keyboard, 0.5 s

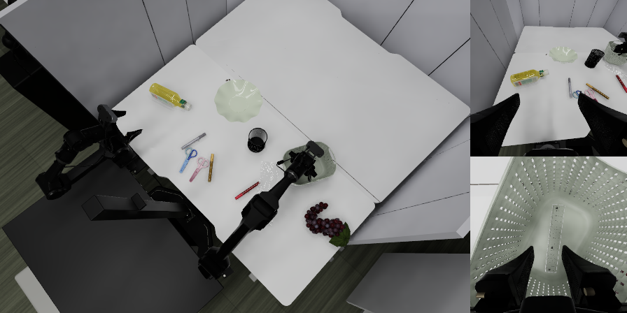R 318 1333 368, 20 96 21, 71 1 -71, 47. L -392 1142 485, 65 53 54, 65 -3 -76, 100. Camera 1392, 1 96 29, 100 -1 0

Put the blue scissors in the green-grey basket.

R> a101 r75 w14 i1 q3 j2
